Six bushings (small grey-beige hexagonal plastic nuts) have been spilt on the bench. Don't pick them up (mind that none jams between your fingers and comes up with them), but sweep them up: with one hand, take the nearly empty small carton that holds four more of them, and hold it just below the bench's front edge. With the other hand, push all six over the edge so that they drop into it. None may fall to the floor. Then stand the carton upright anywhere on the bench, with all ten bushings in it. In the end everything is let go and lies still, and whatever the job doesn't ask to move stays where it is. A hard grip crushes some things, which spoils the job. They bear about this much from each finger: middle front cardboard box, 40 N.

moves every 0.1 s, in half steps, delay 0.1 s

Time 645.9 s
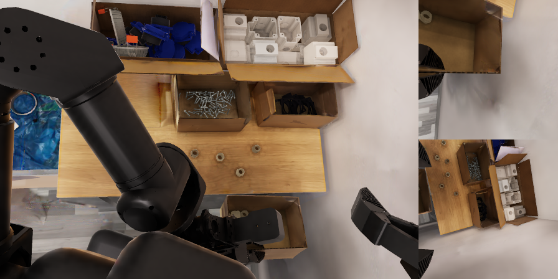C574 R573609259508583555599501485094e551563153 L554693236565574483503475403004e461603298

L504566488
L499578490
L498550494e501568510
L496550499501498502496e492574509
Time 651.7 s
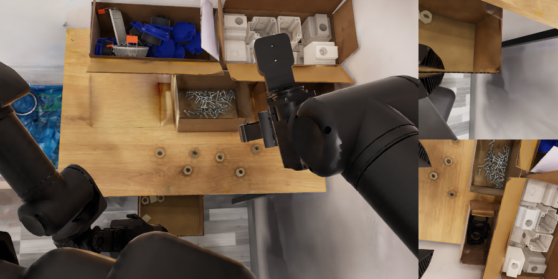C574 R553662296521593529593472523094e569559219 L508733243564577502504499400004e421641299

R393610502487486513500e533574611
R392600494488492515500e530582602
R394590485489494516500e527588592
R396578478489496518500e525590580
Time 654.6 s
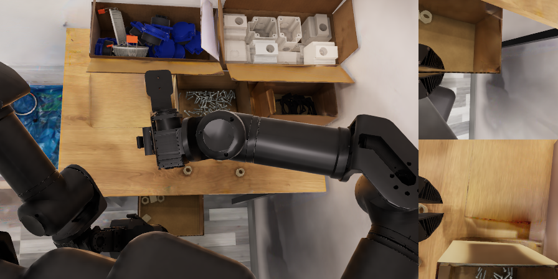C574 R502709297492598521598504517011e584625262 L508733243564577502504499400004e421641299

R501528504e504536499
R502532499e504540499
R501522485494498502500
R505510477491494499500 Le510496505
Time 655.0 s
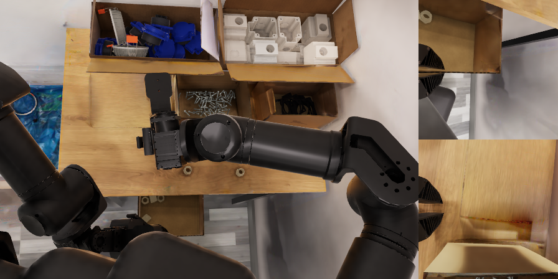C574 R502714297492597521598504517011e584629262 L508733243564577502504499400004e421641299

R506506479493494498500 Le510496505
R504504480495496497500
R506502473492494496500e505514496
R506502468491492497500e505516496
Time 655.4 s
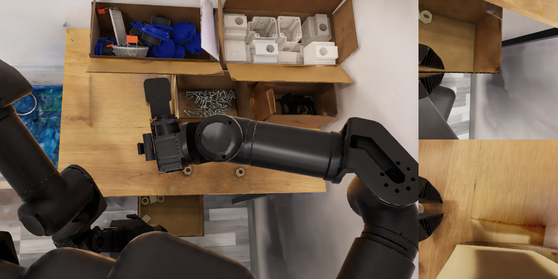C574 R502715293493598516598504521011e584630262 L507732243564577502504499400004e422641299

R502502470491494499500
R505500471491494497500
R503500472491494497500
R504500473492494496500
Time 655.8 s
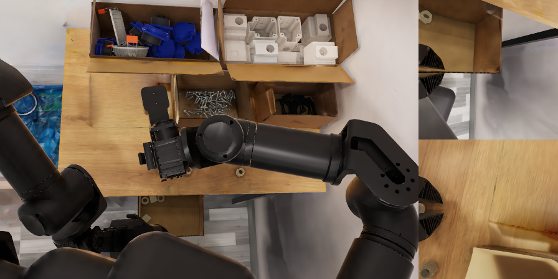C574 R503715286494599509597503525011e585632262 L508733243564577502504499400004e422641299

R506500473492492496500
R506500468492492496500
R507500470492492496500e500506500
R504502469492492496500
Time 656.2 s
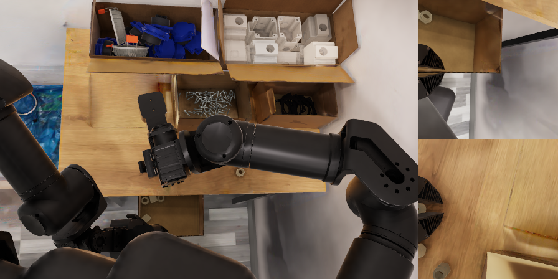C574 R504715281496600504595502530011e585631262 L508733243564577502504499400004e422641299

R503502472491494497500
R502500470492494496500
R505500471492494496500
R506500468492492496500
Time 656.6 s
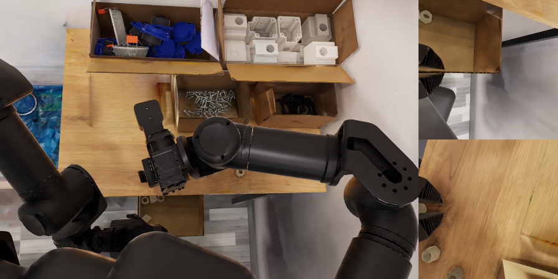C574 R505715275499600498594502534011e584632262 L508733243564577502504499400004e422641299

R507500470492492494500 Le509496503
R504500469492494494500 Le510496505
R504498473492494496500
R508494493499496498500 L506500500
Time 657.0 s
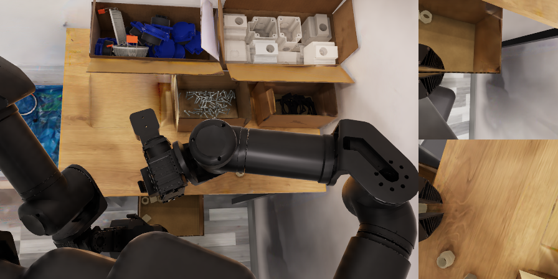C574 R506715269502600493593501538011e583632262 L508733243564577502504499400004e423640300

R513488515506498498500 L513500500
R515486525508500497500 L517498501
R513484525508500499500 L519498500
R513484525508502499500e508470497 L519498500
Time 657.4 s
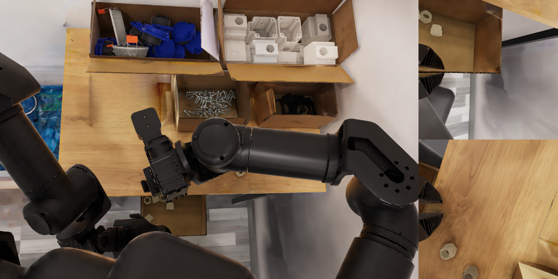C574 R508713271503600496592499539011e584629262 L510733243564577502504499400004e425641300

R515484525508502499500e506468498 L518498498
R514486523508500497500 L516500499
R514494523508500497500 L521500499
R515498527508500499500 L525498500
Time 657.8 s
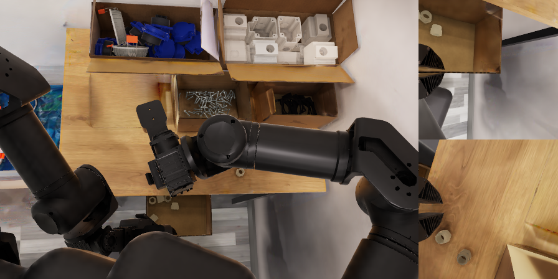C574 R510710276504600501592496538011e585625262 L513733243564577502504499400004e429642301

R518498528508500499500 L529498499
R518498528508502499500 L529498499
R511500520 L521498499
R511500520506500498500 L521498499
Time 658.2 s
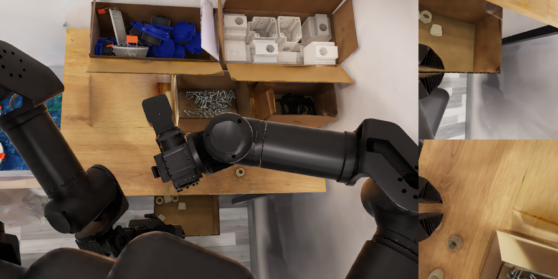C574 R513710281504600507592493538011e587624261 L517733243564577502504499400004e433643302

R513500525508500499500 L525498498
R516498528508502499500 L529498499
R518498528508502499500e505484496 L529498499
R511500520506500498500e501484497 L521498499
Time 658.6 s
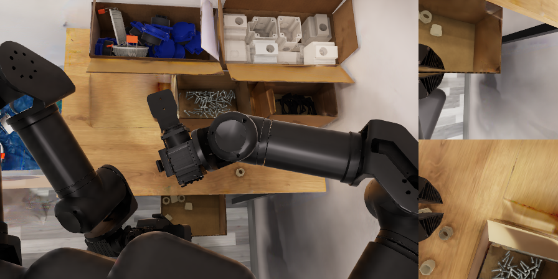C574 R515710285505599512592491537011e588624260 L522733243564577502504499400004e437643302

R508512510 L510498499
R503524503
R502530499
R507522489497498499500
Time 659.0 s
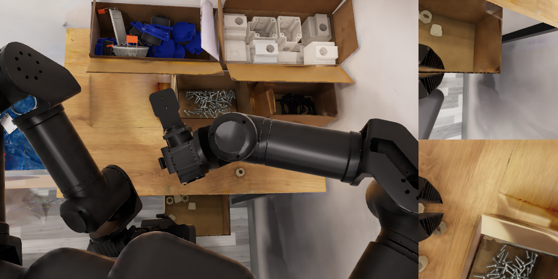C574 R517713287506599514592489537011e588624260 L524733243564577502504499400004e439644302

R512512479494496496500
R510506480494496496500
R511502477496496493500
R515500474496496493500
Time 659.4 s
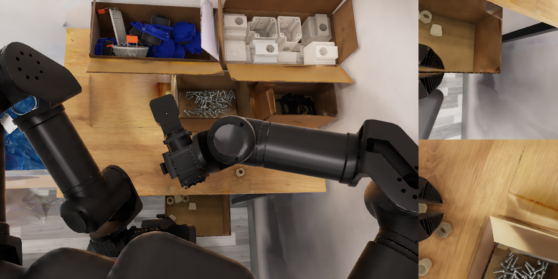C574 R518715284508599512591488539011e588625260 L524733243564577502504499400004e439644302

R514500472494494494500
R516502473494494494500
R516500473493496492500
R515500474494496494500
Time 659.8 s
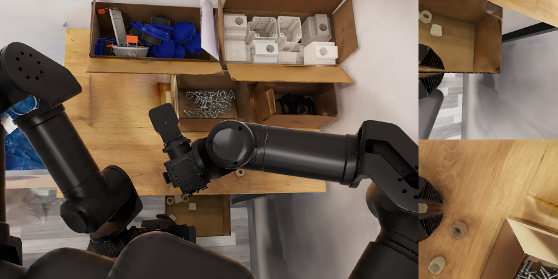C574 R521715279512599508589486543011e588624260 L524733243564577502504499400004e439644302

R513500475496494493500
R516500472496494493500e492478503
R516498472496496493500e492474503
R517498475495496491500
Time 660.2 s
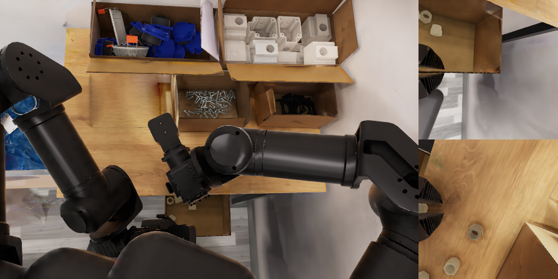C574 R524715274516599505587483546011e587622260 L524733243564577502504499400004e439644302

R516500473493496492500
R513500475496496493500
R507492496499500498500
R501488515503504503500e499478498
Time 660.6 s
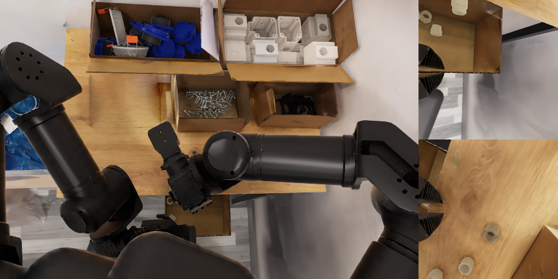C574 R526715269521598503585481549011e587619260 L524733243564577502504499400004e439644302

R499484528506508504500e501476496
R500484532507508502500
R497486528508508504500
R495486529506508506500
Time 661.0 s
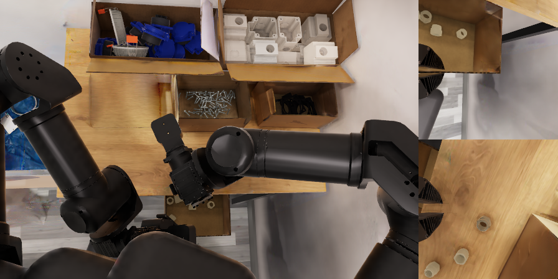C574 R526712274519598505588481544011e587616260 L524733243564577502504499400004e439644302

R498486526506508504500
R498490530508508504500
R496496531508508504500
R496498533508510504500
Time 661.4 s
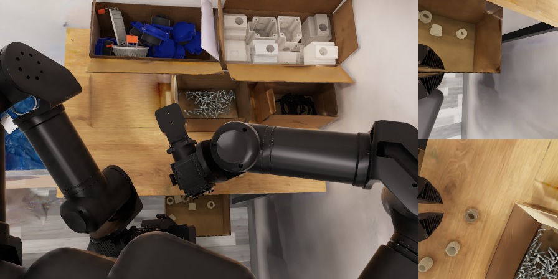C574 R525710279516598509590482539011e588615259 L524733243564577502504499400004e439644302

R498498530508510504500
R498500526506508504500
R496500527506508504500
R496500531508510504500
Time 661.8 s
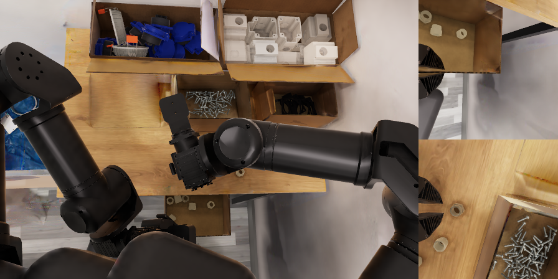C574 R524710284514598513593482533011e589616259 L524733243564577502504499400004e439644302

R496498531508510504500
R498498530508508504500
R498500526508508504500
R498500526508508504500
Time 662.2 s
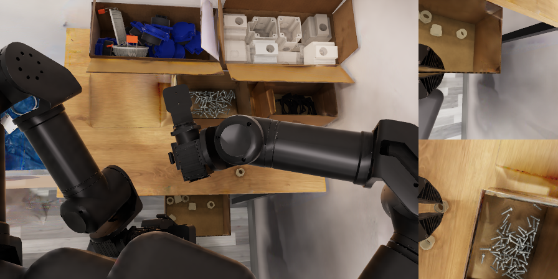C574 R524710290513598518595483526011e589616259 L524733243564577502504499400004e439644302

R496500527508508504500
R496498531508510504500
R496500531508510504500
R496500527507508502500
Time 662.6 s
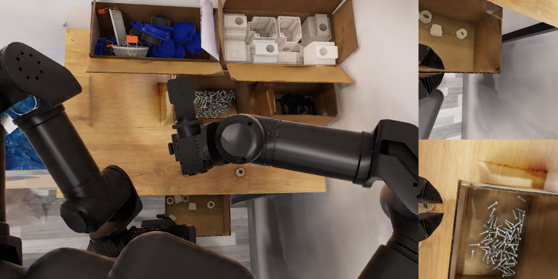C574 R523710296512597522597484519011e589618259 L524733243564577502504499400004e439644302

R498512513
R499524504
R500532500
R502522487496498499500
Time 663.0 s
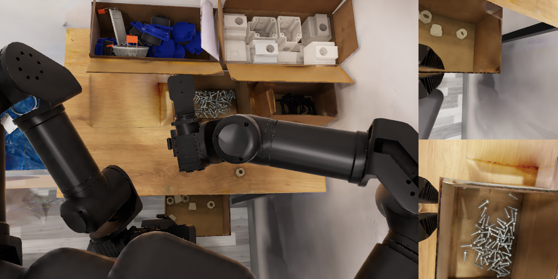C574 R522712298512596525597484517011e589619260 L524733243564577502504499400004e439644302

R504512475493496498500
R505506477493496498500
R507504477493496498500e508508497
R508502472492496496500e508506497
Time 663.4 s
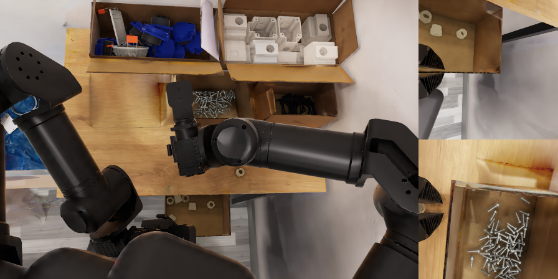C574 R523715295512597521597483520011e589620260 L524733243564577502504499400004e439644302

R504502467491494497500
R502500468491494497500
R504500469491494497500
R504500473493494498500
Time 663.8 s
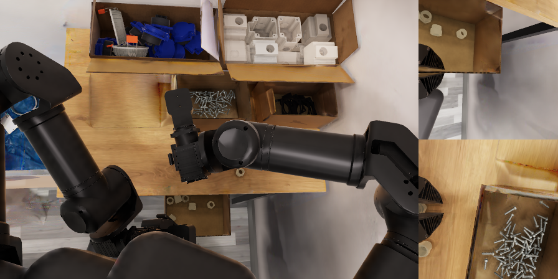C574 R524715289514598516596483524011e589621259 L524733243564577502504499400004e439644302

R506500473492496496500
R507500470492496496500
R507500470492494496500
R506502468491494497500
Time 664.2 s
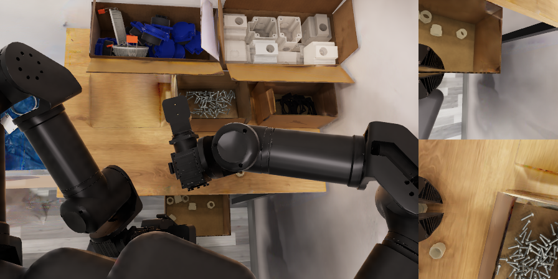C574 R525715283515598511594482528011e589621259 L524733243564577502504499400004e439644302

R507502470490496495500
R508500472492496496500
R506498473494494496500
R507498470492494496500
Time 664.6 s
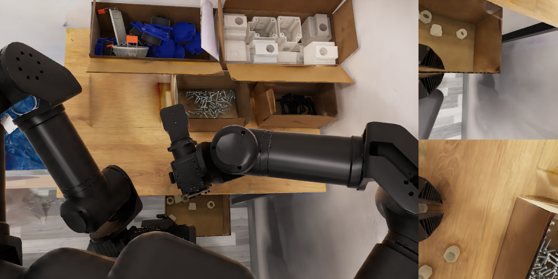C574 R526715277517598506593482532011e589620259 L524733243564577502504499400004e439644302

R504500469492494496500
R507500470492496494500
R505500471492496494500e489484504
R504498475494496496500e491482503
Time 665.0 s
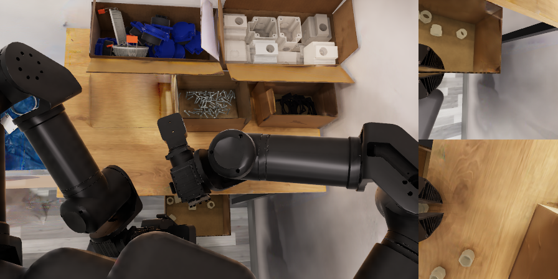C574 R527715271520598501591481536011e589620260 L524733243564577502504499400004e439644302

R505498484
R506496500
R508492512502502499500
R508490518504502501500
